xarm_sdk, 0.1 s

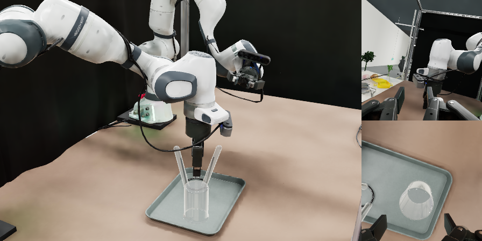R 507 -92 178, -1 0 -100, 41 -91 0, 88. L 532 205 370, 19 -97 13, -96 -16 21, 40. Camera 954 -1038 767, -43 82 -38, 88 47 0
right.set_servo_cartesian([507.0, -92.3, 178.5, -180.0, 0.6, 24.4])
right.set_gripper_position(849)
left.set_servo_cartesian([531.7, 204.6, 369.7, 59.7, -75.6, 40.5])
left.set_gripper_position(389)

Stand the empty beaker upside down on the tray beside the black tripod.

finish()
